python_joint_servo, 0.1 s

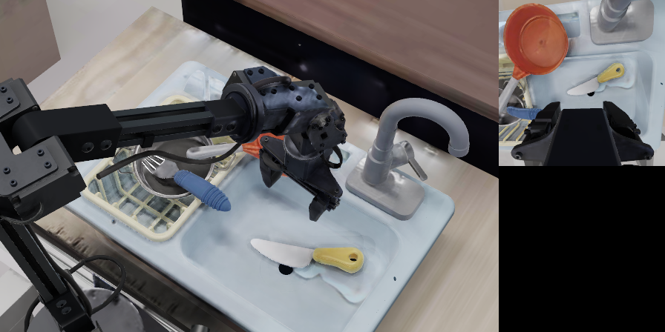R joints -23 -8 29 10 63 -22, 248 -83 123, 9 7 -99, -9 -99 -8, 51. Camera -161 -312 794, 49 35 -80, 58 -82 0
arm.servo_j([-0.399, -0.137, 0.503, 0.182, 1.099, -0.390])
arm.gripper.move(0.051)

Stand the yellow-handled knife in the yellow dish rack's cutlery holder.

arm.servo_j([-0.478, -0.052, 0.476, 0.199, 1.083, -0.296])
